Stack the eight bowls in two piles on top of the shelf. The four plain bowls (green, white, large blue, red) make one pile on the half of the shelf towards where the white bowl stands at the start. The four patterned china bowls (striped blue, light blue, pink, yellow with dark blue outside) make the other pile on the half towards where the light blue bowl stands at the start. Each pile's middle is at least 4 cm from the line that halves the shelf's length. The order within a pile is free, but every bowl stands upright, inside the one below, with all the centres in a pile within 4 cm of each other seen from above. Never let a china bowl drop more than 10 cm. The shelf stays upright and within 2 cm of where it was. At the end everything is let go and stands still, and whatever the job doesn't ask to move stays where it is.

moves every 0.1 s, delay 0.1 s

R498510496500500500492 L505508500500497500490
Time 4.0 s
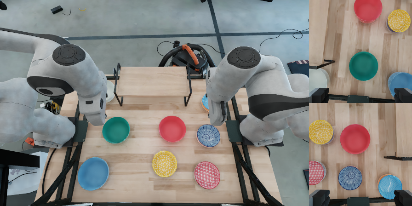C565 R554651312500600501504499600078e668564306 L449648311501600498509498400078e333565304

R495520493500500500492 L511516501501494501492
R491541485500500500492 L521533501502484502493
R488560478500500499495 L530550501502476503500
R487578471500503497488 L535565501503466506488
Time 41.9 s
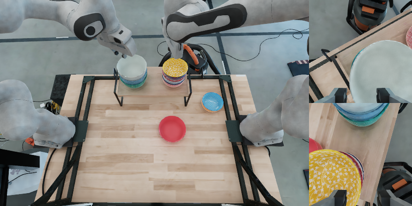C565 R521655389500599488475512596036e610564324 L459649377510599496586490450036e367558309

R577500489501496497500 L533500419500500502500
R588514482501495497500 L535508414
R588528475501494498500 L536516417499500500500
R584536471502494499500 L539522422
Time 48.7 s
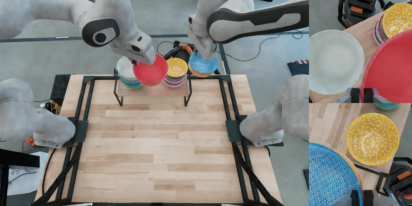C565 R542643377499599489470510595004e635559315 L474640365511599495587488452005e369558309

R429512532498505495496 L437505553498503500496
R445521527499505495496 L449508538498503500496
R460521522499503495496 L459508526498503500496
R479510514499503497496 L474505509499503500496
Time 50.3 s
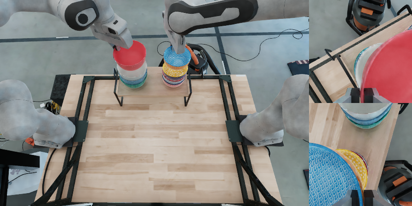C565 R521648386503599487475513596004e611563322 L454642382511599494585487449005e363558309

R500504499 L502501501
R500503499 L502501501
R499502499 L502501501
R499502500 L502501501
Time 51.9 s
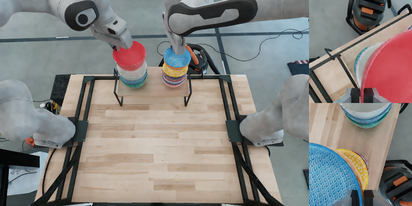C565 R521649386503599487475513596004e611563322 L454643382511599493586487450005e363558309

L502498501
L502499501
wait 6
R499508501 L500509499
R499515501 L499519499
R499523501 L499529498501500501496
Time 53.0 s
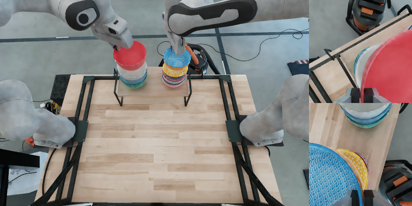C565 R521650386503599487476513596004e610563323 L455644382511599493586487450005e364558309

R499527501 L498537498
R499525500 L497536497
R499521500 L497532497
R499516499 L497524497
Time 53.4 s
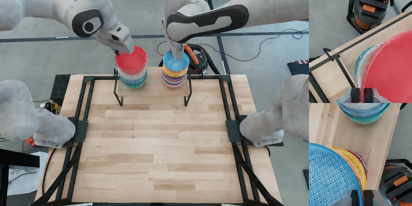C565 R521658387504599488476513596004e608564323 L455653382509599493586489450005e367558311

R500512499 L498518497
R500509499 L498513497
R500508499 L498511497
R500507499 L497511497
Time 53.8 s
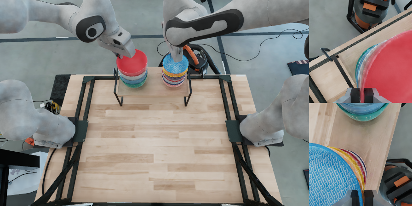C565 R521661387504599488477512597004e606565324 L455657382509599493586489450005e369558312

R500508499 L497512497
R500508499498498501530 L497512497501500499529
R500508498498498501530 L497511497501500500529
R500508499498498501524 L497511496501500500524
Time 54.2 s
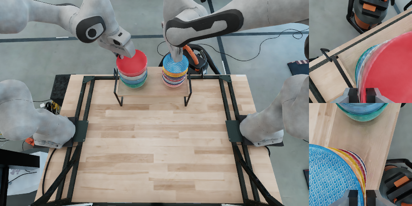C565 R520661387504599488477512597030e606565324 L455657382509599494586489450030e369558312

R501507499 L497509497
R501505500 L497506497
R501504500 L497504496
R501502501 L498502497
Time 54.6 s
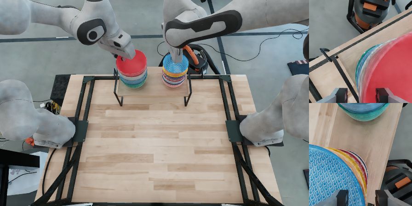C565 R520663386503599487476513596032e606565324 L455660382509599494586489450034e370558313

L498500498
L498498499
R500488502 L497486500
R499477503 L496475501
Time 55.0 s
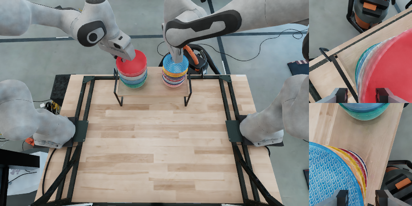C565 R521663387503599487475514596032e606565324 L455660382509599494586489450034e369558312

R498455505500500500512 L494454502500500500511
R499435507500500499512 L491436503499500501511
R512432504500500499516 L481435504500500501517
R526438502501500499510 L471441504500500502511
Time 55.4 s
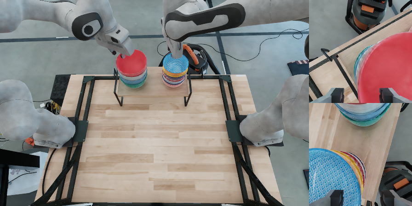C565 R519652388501599486475514596047e609564324 L454647382511599494585487449047e363558309

R553449498501500498517 L448452502500499502517
R574457496502500497511 L430459501500499503512
R583467493502500497516 L424468500501499503517
R585474489501500497510 L425476497501499502511
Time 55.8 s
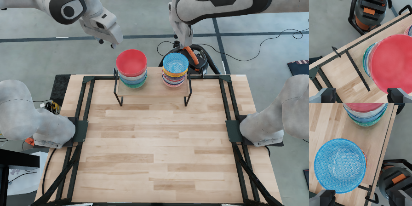C565 R532638389502599486475514596067e620560321 L440634383510599493585488449067e352559303

R568486488501499498510 L442489494501500501511
R551495489 L458499494500500501506
R532501491 L474503495500501502505
R519502495502499497500 L484503497500501503500
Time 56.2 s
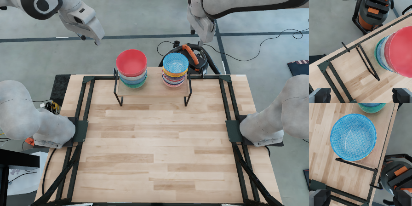C565 R548635387501599485475515596075e633558317 L427632382513599493586486450075e342562297

R512501498503499497500 L489501500501501504500
R509500501503499497500 L491499501501500503500
R509498501503500498500 L491498501501500503500
R508498501503500498500 L492498501
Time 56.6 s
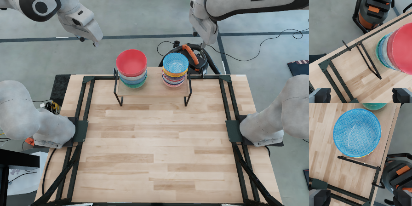C565 R549636386502599485475515596075e635558316 L426633381511599493585487450075e341562296

R507498500503500498500 L494498500
R506497499 L496497500
R504497498 L499497499
R502498498 L500498499
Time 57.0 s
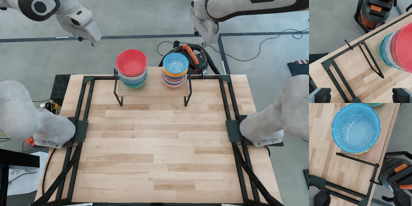C565 R551636387504599487474514596075e636558316 L424632382510599494586488450075e341562295

R500499498
hold
hold
hold
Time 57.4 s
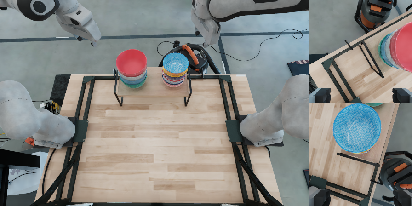C565 R551635386503599487475513596075e638558315 L424632381510599494586489450075e341562295

hold
hold
hold
hold
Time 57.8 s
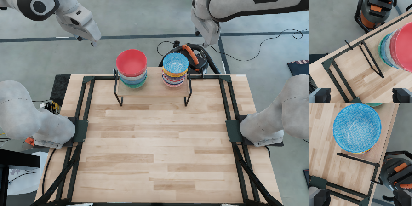C565 R551635386503599487475513596075e638558315 L424632381510599494586489450075e341562295

hold
hold
hold
hold
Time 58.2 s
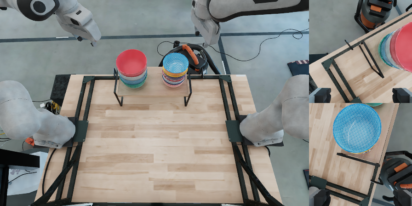C565 R551635386503599487475513596075e638558315 L424632381510599494586489450075e341562295

hold
hold
hold
hold
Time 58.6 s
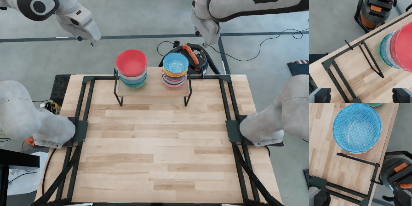C565 R551635386503599487475513596075e638558315 L424632381510599494586489450075e341562295

done
